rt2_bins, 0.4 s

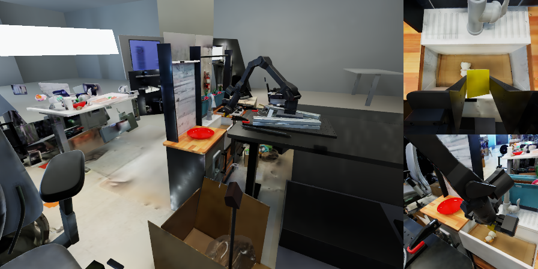R 452 -186 165, 42 2 -91, 0 -100 -2, 32. Camera 1 1207 593, 40 -83 -38, -90 -43 0

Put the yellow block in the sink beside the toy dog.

0 156 95 73 132 135 127 196
